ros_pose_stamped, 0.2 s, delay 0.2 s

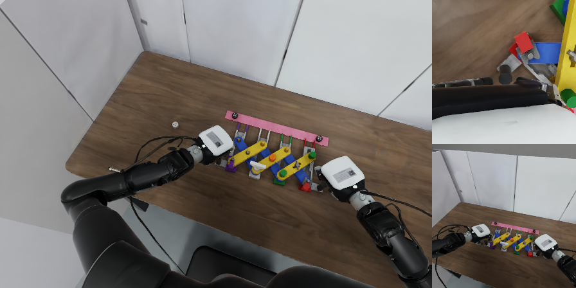R 385 -154 49, 0 0 -100, 67 74 0, 33, tips -47 132 169, -43 181 167, -39 122 101, -55 121 97, -76 122 92. L 367 191 47, 0 0 -100, 73 -68 0, 38, tips 30 128 177, 28 183 175, 27 120 107, 46 120 106, 67 124 106. Camera 56 99 807, 42 13 -90, 31 -95 0
right_pose: {position: {x: 0.3851, y: -0.1544, z: 0.0490}, orientation: {x: 0.362, y: 0.932, z: 0.000, w: 0.000}}
right_gripper: {position: 0.0335}
right_thumb: {thumb_x: -0.0467, thumb_y: 0.1321, thumb_z: 0.1688}
right_index: {index_x: -0.0434, index_y: 0.1806, index_z: 0.1666}
right_middle: {middle_x: -0.0392, middle_y: 0.1219, middle_z: 0.1005}
right_ring: {ring_x: -0.0553, ring_y: 0.1214, ring_z: 0.0965}
right_little: {little_x: -0.0760, little_y: 0.1216, little_z: 0.0916}
left_pose: {position: {x: 0.3672, y: 0.1908, z: 0.0471}, orientation: {x: 0.916, y: 0.400, z: -0.001, w: 0.002}}
left_gripper: {position: 0.0379}
left_thumb: {thumb_x: 0.0298, thumb_y: 0.1283, thumb_z: 0.1771}
left_index: {index_x: 0.0279, index_y: 0.1828, index_z: 0.1752}
left_middle: {middle_x: 0.0274, middle_y: 0.1203, middle_z: 0.1069}
left_ring: {ring_x: 0.0462, ring_y: 0.1196, ring_z: 0.1063}
left_little: {little_x: 0.0665, little_y: 0.1240, little_z: 0.1057}

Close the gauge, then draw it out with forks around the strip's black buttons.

right_pose: {position: {x: 0.3825, y: -0.1512, z: 0.0374}, orientation: {x: 0.359, y: 0.933, z: 0.001, w: -0.001}}
right_gripper: {position: 0.0415}
right_thumb: {thumb_x: -0.0466, thumb_y: 0.1324, thumb_z: 0.1687}
right_index: {index_x: -0.0434, index_y: 0.1803, index_z: 0.1665}
left_pose: {position: {x: 0.3664, y: 0.1886, z: 0.0369}, orientation: {x: 0.919, y: 0.395, z: -0.001, w: 0.004}}
left_gripper: {position: 0.0343}
left_thumb: {thumb_x: 0.0297, thumb_y: 0.1285, thumb_z: 0.1770}
left_index: {index_x: 0.0280, index_y: 0.1831, index_z: 0.1752}
